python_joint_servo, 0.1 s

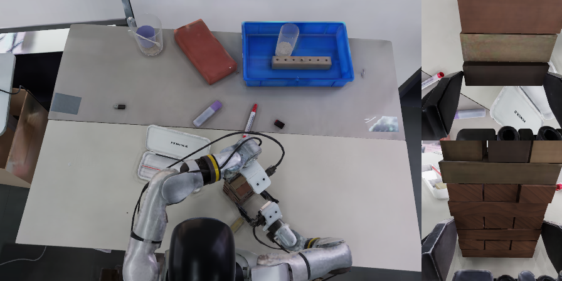R joints -29 -66 100 8 41 -66 -23, 227 -115 35, 75 64 -15, 65 -76 -2, 70. L joints -123 6 -101 33 -35 15 -78, 272 -80 147, 4 4 -100, -65 76 1, 69. Camera -16 -16 1086, 37 1 -93, 1 -100 0
right.servo_j([-0.499, -1.145, 1.743, 0.134, 0.714, -1.159, -0.407])
right.gripper.move(0.070)
left.servo_j([-2.139, 0.100, -1.761, 0.582, -0.615, 0.268, -1.357])
left.gripper.move(0.069)

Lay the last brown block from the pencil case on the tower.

right.gripper.move(0.057)
left.servo_j([-2.138, 0.097, -1.766, 0.575, -0.613, 0.266, -1.350])
left.gripper.move(0.059)
